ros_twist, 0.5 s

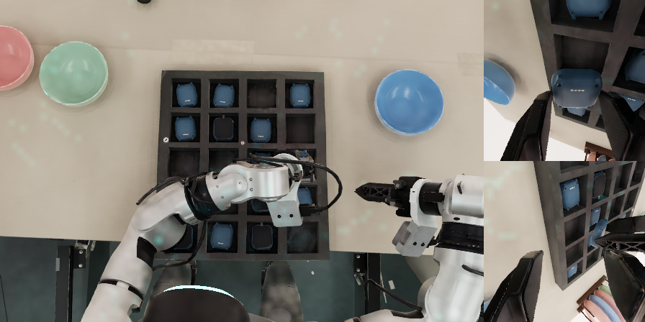R 252 -243 141, 13 62 -77, 2 78 63, 48. L 307 -122 95, 37 -28 -88, -2 95 -32, 37. Camera 102 -36 987, 22 1 -97, 6 -100 0

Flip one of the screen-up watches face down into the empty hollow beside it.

right_twist: {linear: {x: 0.000, y: -0.007, z: 0.001}, angular: {x: -0.03, y: 0.01, z: 0.00}}
right_gripper: {position: 0.048}
left_twist: {linear: {x: 0.007, y: -0.019, z: -0.028}, angular: {x: 0.18, y: 0.00, z: 0.02}}
left_gripper: {position: 0.025}
